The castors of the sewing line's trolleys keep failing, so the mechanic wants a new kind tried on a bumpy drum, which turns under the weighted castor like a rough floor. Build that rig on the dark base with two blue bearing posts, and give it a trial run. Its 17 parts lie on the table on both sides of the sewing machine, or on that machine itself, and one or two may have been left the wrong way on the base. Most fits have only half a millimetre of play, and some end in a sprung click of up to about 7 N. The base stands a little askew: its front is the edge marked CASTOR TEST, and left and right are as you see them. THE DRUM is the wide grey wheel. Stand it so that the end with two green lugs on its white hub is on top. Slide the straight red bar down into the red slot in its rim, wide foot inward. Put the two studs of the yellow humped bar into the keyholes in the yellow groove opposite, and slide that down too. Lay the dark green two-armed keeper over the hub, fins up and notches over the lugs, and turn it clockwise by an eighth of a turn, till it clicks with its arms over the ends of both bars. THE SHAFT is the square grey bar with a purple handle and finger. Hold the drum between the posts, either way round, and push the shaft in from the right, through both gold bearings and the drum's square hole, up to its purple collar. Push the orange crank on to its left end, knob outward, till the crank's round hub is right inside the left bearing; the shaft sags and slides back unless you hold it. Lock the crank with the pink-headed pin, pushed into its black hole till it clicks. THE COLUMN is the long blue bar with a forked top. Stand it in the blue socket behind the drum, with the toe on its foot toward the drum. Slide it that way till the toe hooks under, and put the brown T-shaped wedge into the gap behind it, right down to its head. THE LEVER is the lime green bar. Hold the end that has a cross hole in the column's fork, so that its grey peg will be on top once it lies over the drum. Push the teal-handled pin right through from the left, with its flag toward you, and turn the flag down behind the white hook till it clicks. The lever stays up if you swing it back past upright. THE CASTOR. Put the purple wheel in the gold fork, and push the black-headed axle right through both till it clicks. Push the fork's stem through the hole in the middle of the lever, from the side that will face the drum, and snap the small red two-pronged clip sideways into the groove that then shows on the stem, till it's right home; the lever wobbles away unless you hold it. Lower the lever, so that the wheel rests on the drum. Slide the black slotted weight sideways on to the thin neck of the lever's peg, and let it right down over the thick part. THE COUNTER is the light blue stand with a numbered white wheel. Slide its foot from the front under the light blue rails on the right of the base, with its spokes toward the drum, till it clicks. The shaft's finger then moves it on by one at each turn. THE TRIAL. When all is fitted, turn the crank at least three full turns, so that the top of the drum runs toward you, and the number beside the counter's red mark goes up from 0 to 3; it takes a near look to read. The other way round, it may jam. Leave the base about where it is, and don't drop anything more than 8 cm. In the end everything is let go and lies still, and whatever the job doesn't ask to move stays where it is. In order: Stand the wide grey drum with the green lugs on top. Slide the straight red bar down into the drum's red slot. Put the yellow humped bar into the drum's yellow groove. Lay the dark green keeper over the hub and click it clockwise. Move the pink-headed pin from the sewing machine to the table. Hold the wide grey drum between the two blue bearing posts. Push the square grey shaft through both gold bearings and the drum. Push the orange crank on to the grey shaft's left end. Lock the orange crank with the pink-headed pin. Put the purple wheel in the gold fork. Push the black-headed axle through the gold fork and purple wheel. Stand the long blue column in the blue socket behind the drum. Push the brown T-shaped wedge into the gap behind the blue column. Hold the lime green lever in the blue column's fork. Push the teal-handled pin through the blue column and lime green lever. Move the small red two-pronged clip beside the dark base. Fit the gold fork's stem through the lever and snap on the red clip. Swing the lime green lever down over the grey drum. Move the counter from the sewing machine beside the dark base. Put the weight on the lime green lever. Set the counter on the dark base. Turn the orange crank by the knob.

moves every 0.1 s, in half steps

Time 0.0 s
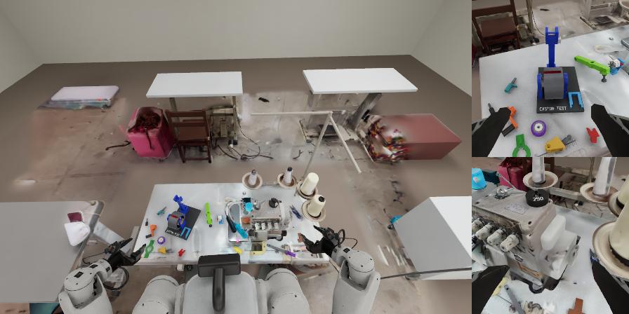C548 R581733340462557573590504544082e572735233 L383735331529559576594498466083e404734225

L504506507
L510514515498500501500
L520530535494500501500e480484498
L529542550490500504500e470482505
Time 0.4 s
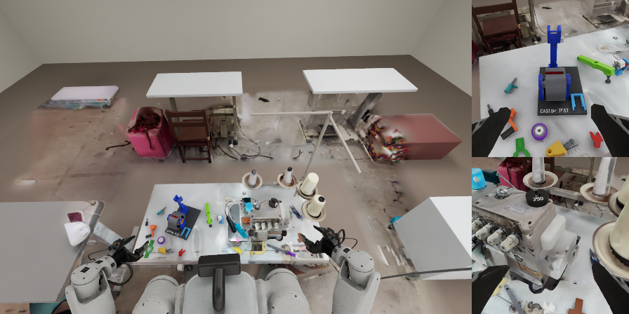C548 R581733340462557573590504544082e572735233 L385739337527561575595498467083e402734226

L545562564486504504495
L552568579484504505495
L545554571488504503500
L535538556492504503500
